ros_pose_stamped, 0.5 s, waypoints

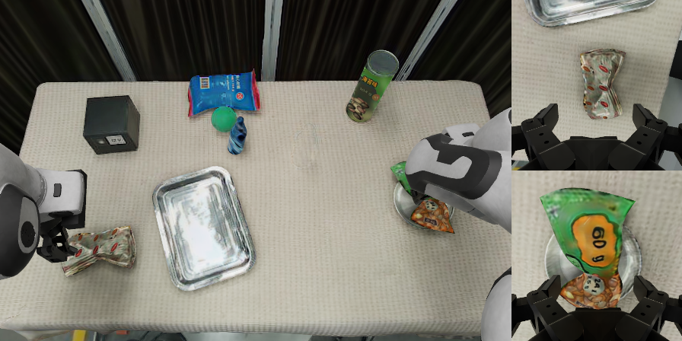R 505 -396 65, -1 0 -100, 23 -97 0, 85. L 360 354 166, 0 -1 -100, -98 -19 0, 85. Camera 195 -2 891, 39 2 -92, 6 -100 1
right_pose: {position: {x: 0.5046, y: -0.3957, z: 0.0655}, orientation: {x: -0.993, y: -0.117, z: 0.003, w: 0.001}}
right_gripper: {position: 0.0849}
left_pose: {position: {x: 0.3601, y: 0.3543, z: 0.1658}, orientation: {x: 0.770, y: -0.638, z: 0.001, w: 0.004}}
left_gripper: {position: 0.0850}

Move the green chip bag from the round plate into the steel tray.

right_pose: {position: {x: 0.5054, y: -0.3982, z: 0.0243}, orientation: {x: -0.993, y: -0.122, z: 0.003, w: 0.001}}
left_pose: {position: {x: 0.3600, y: 0.3543, z: 0.1652}, orientation: {x: 0.770, y: -0.638, z: 0.001, w: 0.004}}
left_gripper: {position: 0.0849}
